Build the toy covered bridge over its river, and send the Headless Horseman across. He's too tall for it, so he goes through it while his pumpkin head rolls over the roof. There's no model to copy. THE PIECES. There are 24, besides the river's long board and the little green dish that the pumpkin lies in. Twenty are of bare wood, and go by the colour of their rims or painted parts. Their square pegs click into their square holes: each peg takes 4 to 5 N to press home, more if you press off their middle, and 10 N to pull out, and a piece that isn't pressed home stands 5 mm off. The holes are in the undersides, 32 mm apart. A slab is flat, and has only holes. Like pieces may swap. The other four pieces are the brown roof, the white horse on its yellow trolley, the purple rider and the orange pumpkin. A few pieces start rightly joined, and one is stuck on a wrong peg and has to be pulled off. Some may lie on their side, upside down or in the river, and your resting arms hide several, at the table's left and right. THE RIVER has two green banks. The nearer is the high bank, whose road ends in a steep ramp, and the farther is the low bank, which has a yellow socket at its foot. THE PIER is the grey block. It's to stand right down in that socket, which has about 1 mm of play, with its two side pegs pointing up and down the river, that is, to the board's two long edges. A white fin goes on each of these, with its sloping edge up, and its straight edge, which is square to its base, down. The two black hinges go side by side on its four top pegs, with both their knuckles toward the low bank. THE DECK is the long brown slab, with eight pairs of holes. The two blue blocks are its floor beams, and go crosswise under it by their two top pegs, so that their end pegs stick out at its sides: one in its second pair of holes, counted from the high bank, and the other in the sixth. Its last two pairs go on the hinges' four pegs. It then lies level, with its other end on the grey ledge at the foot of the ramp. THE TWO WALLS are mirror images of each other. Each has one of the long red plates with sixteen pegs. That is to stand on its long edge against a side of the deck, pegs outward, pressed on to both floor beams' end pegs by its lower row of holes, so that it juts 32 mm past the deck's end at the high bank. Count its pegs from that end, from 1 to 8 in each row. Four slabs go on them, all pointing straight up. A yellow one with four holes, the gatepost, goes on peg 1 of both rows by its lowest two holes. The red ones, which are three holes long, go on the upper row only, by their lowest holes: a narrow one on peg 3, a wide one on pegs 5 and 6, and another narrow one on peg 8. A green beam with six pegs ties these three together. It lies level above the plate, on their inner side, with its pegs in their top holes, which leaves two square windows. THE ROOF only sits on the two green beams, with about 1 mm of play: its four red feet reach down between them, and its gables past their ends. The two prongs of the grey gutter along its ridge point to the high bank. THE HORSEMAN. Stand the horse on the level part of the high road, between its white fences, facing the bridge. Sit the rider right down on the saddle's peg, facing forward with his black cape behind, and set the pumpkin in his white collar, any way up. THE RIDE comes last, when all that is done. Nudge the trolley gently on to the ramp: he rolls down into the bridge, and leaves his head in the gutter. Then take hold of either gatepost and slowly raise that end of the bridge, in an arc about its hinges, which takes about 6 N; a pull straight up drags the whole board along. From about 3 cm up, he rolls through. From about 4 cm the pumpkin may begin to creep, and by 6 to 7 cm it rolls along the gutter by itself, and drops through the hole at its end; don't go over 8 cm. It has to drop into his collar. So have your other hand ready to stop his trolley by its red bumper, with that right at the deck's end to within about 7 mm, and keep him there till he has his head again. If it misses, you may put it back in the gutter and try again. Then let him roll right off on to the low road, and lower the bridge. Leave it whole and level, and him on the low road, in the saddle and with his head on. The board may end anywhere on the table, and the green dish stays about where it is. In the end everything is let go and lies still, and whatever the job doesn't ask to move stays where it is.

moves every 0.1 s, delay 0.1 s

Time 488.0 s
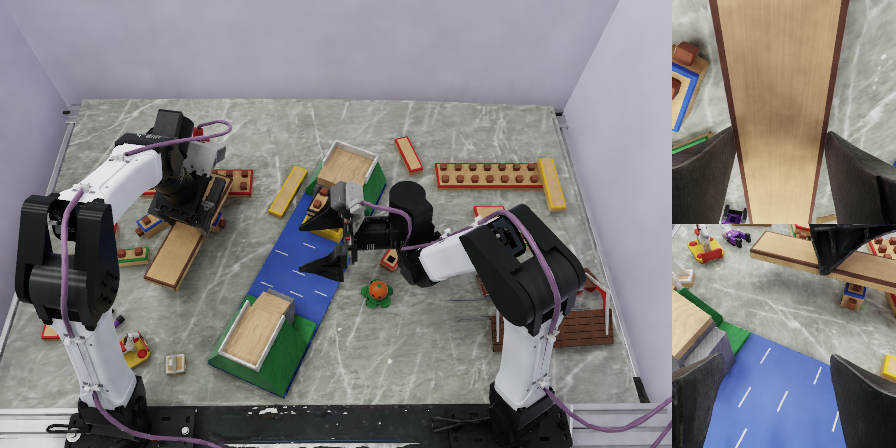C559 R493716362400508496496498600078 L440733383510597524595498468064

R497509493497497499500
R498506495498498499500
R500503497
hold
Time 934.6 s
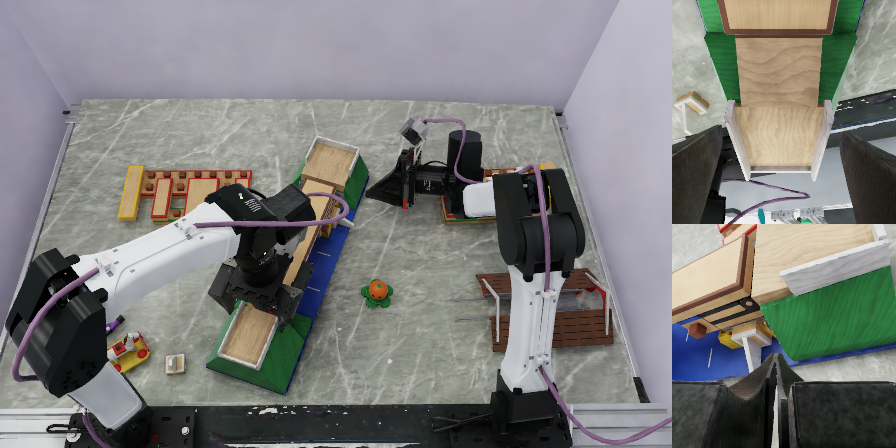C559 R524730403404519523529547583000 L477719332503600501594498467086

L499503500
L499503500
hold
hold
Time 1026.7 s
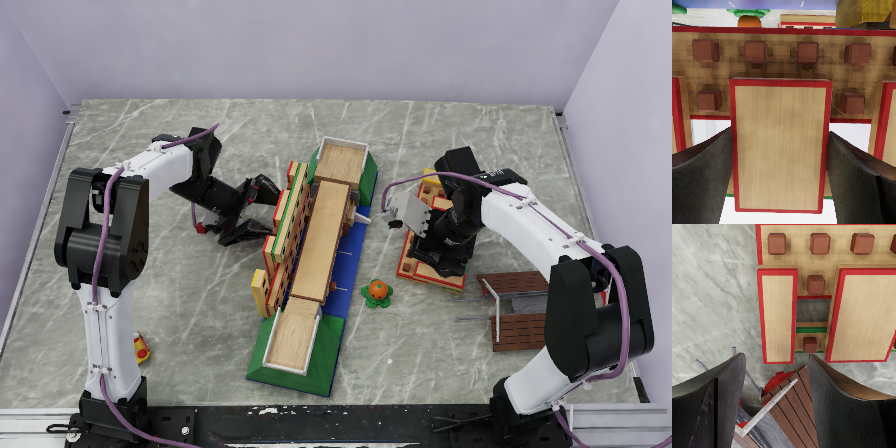C559 R557729362476597510529497596046 L487720376581556484520498598064

L502504499
L503504499
L503504498
L503504498
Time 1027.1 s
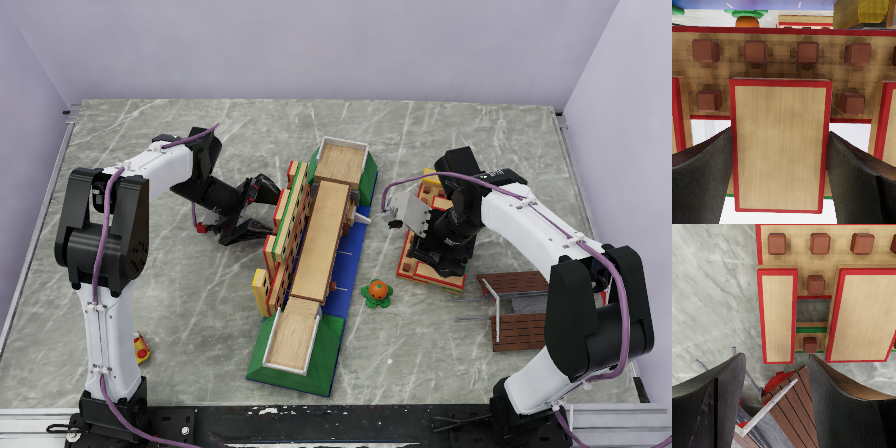C559 R557729362476597510529497596046 L487721376581556485520498598064

L503504497
L503504496
L503504496
L503505496
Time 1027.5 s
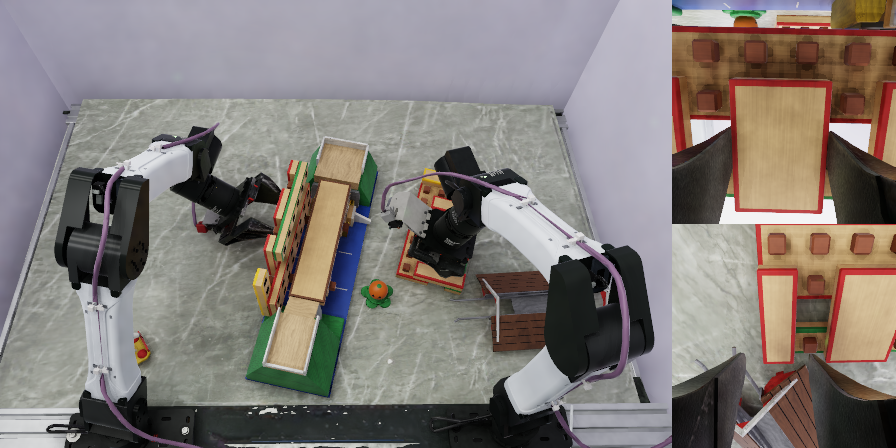C559 R557729362476597510529497596046 L487721376581556485520498598064

L503504496
L502503497
L502502497
L502501498
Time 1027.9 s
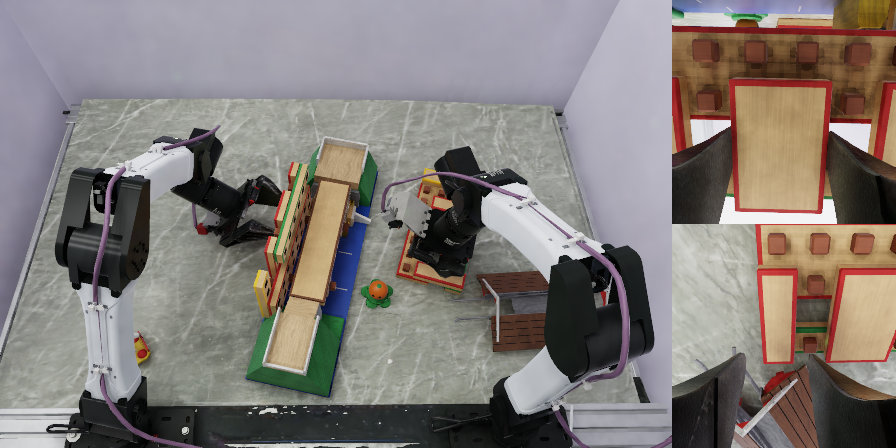C559 R557729362476597510529497596046 L487722376581557485519498598064

L502501498
L502501498
L502501498
L502501498
L502501498
L501501499
L501501499
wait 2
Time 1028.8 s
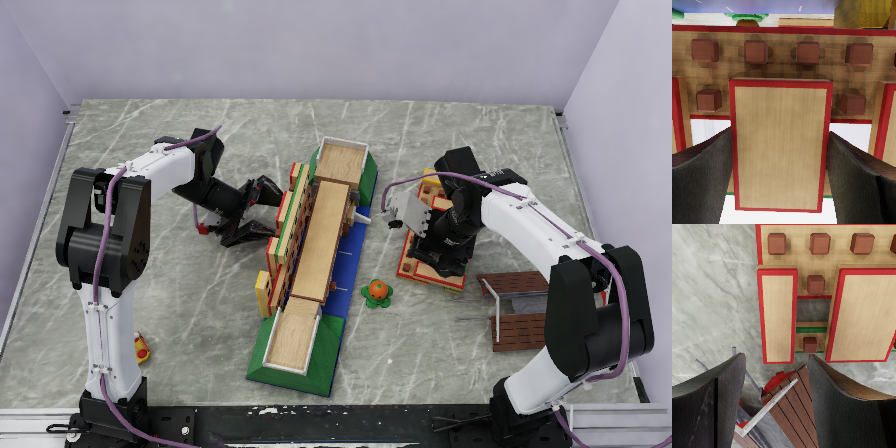C559 R557729362476597510529497596046 L488722376581557485520498598064

hold
L500500499
L499499498
L499498498
L499498498
L499498497
L499498497
L499498497
L499499497
L499499497
L499499497
L499499497
L499498497
L499498497
L499498497
L499498497
L499498497
L499498497
L499497497498500500490
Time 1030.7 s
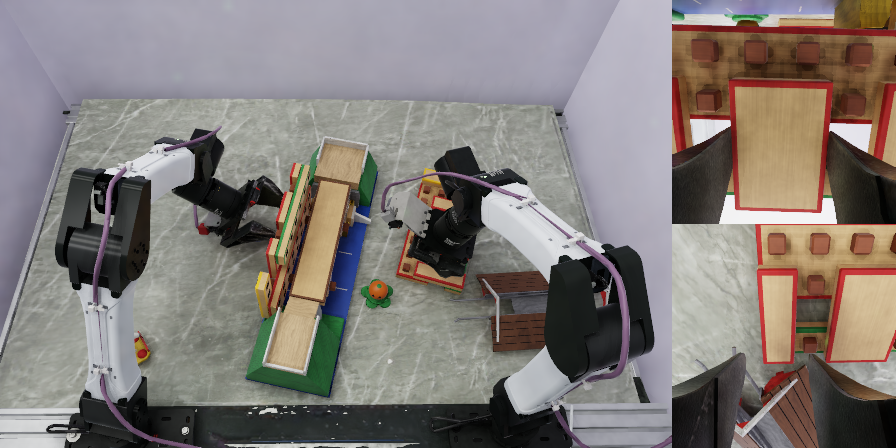C559 R557729362476597510529497596046 L488722375581557485520497598064

L499496496
L499496496
L499496496
L499495498
L499496499
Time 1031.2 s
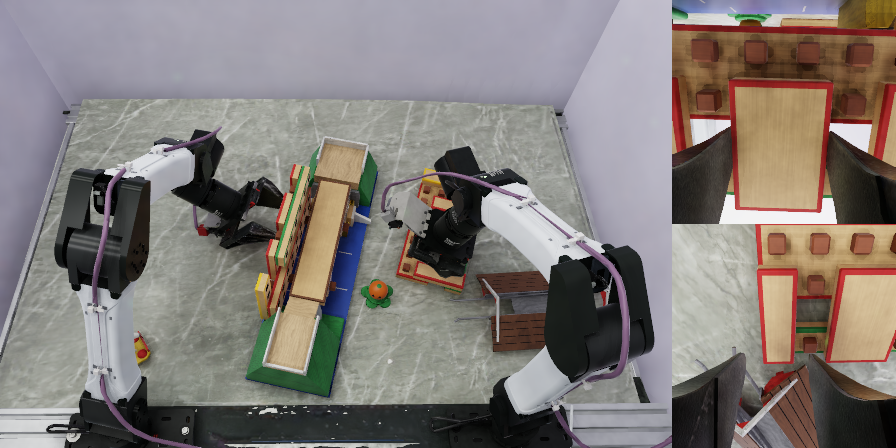C559 R557729362476597510529497596046 L488722375581557484520498598064

L499496500
L499495500
L499496500
L499496500
L499496500
L499496500
L499496500
L499496500
L500497502
L500497502
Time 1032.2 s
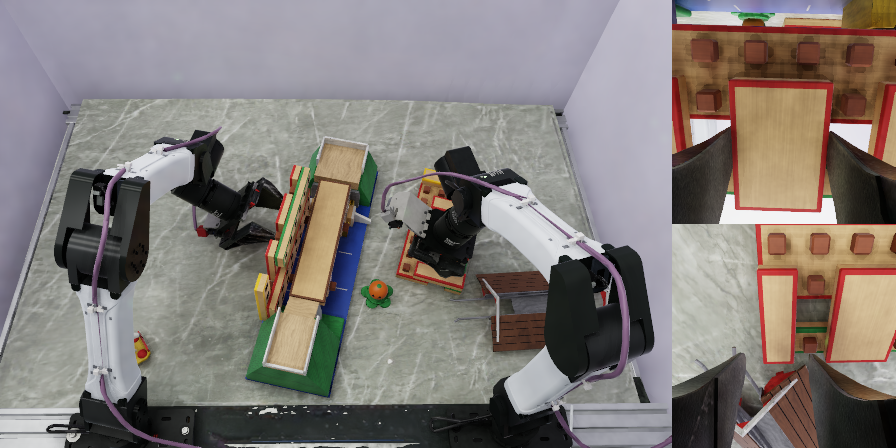C559 R557729362476597510529497596046 L487721374580557483521499598064

L500497502
L496498505
L492498507500500500490
L492497508
L491498509500499498490
L490501510500498496490
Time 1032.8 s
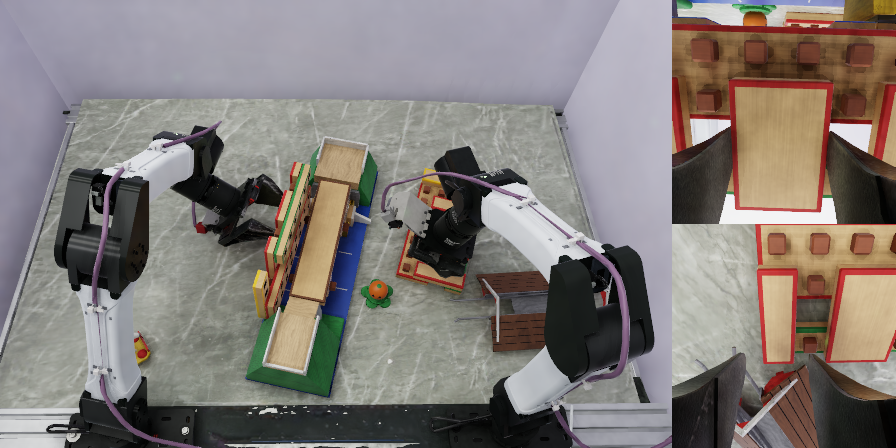C559 R557729362476597510529497596046 L487718374580557482522500598064

L490502511499498495490
L494504508499498495490
L497506506499498496490
L499507506500498496490
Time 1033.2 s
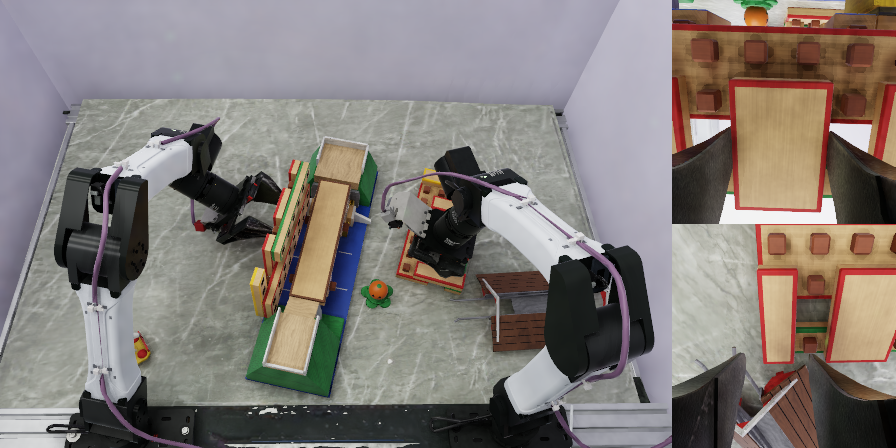C559 R557729362476597510529497596046 L487718374580557481522500598064

L499508506500498496490
L499510505500498496490
L499510505500498496490
L500511505500498496490
L499511505500498496490
L499511505500498497490
L499510505500498497490
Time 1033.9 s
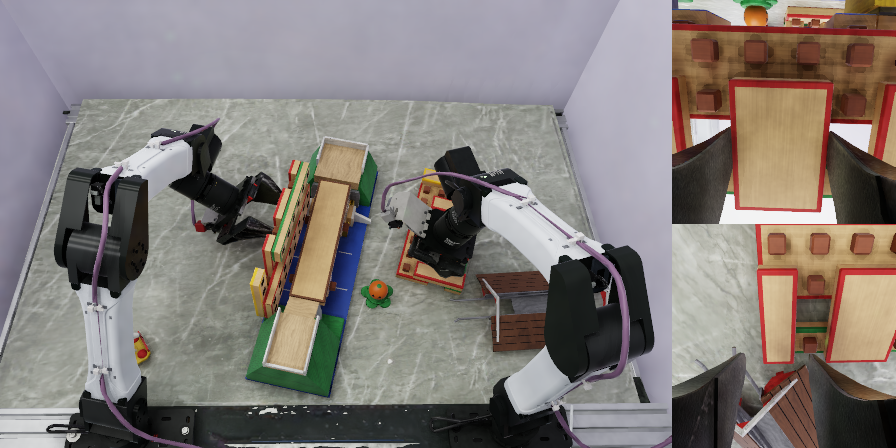C559 R557729362476597510529497596046 L487718374581556482522500598064

L499510505500498497490
L499510505500498497490
L499508505
L499506505
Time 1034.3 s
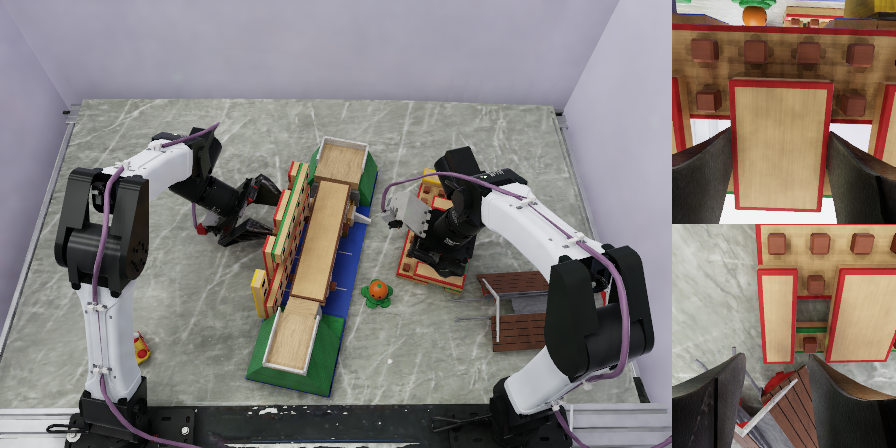C559 R557729362476597510529497596046 L487720374582554482521501598064

L499502505
L499499504
L499498504
L500498503
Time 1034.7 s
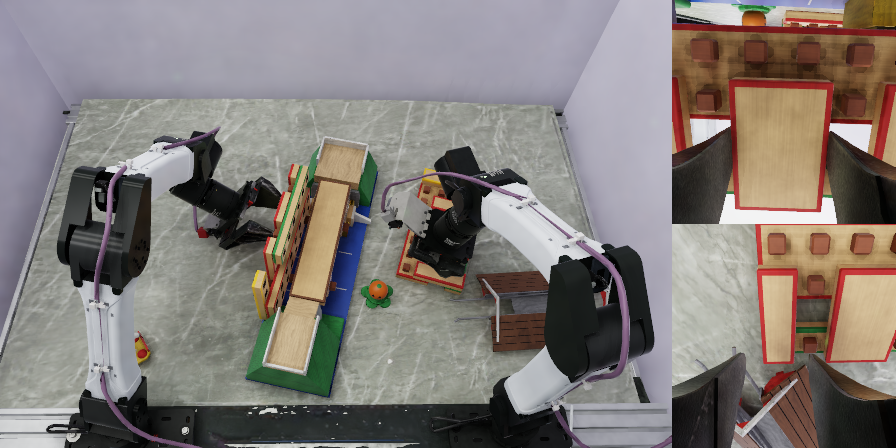C559 R557729362476597510529497596046 L487721375582554482521501598064

L500498503
L500498502
L500498501
L500498501
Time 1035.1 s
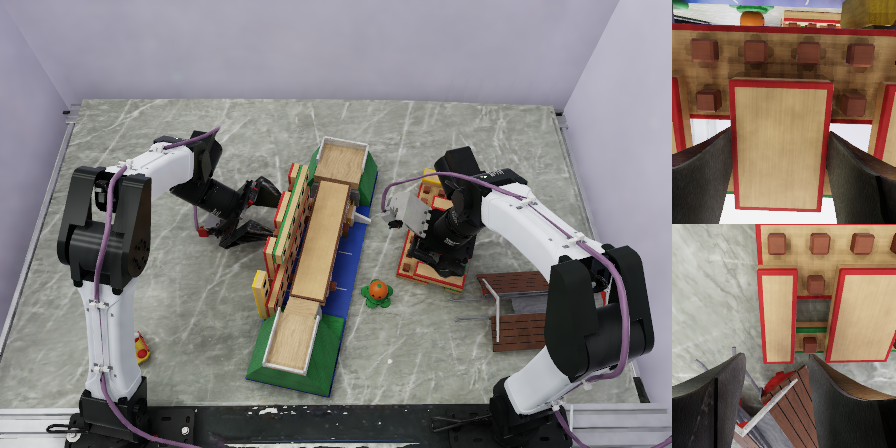C559 R557729362476597510529497596046 L487721375583554482521500598064

L500498501
L500498501
L500498500
L500498501
L500498501
L500498501
L500498500
L500498500
L500498500
L500498500
L500498500
L500498500
L501497501
L501496501
L501497501
L500497501
L500497501
L500497501
L500497501
L500497501
L500498500
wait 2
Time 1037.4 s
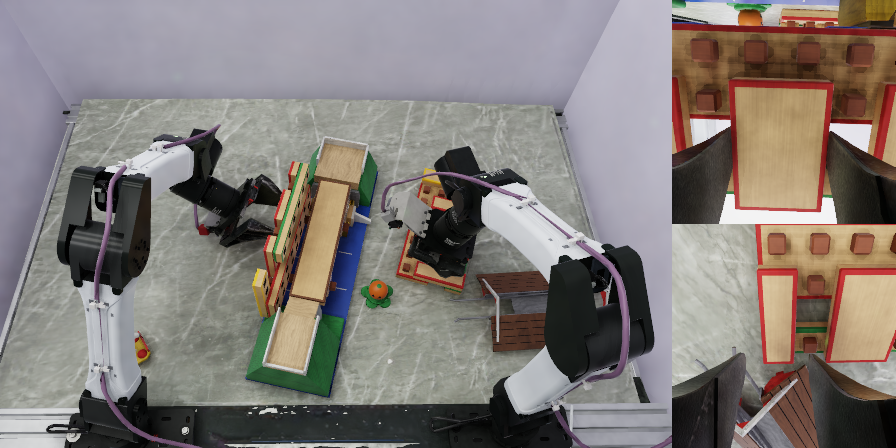C559 R557729362476597510529497596046 L487720375583554483521500598064

hold
L500499500
L501499500
L501500500
L502500500
L501501501
L502501501
L502502501
L502502501
L502502501
L502503500
L503503500
L503503500
L503503498
L503503497
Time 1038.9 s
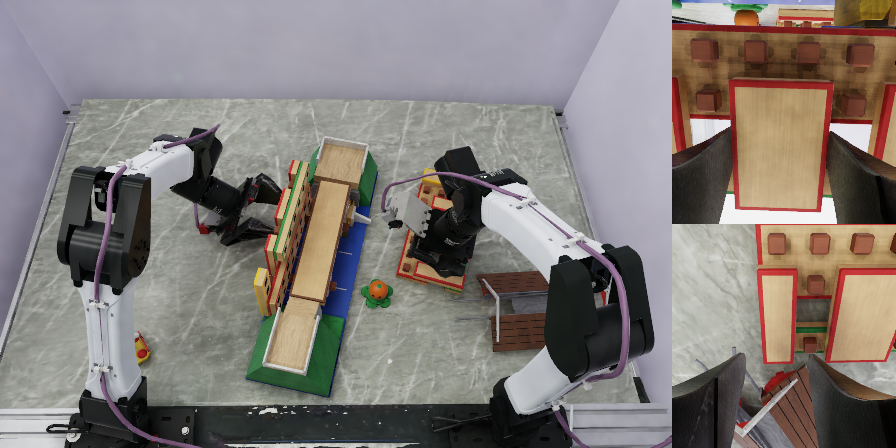C559 R557729362476597510529497596046 L487720376583554484520499598064

L503503496
L502503496
L502503496
L501502496
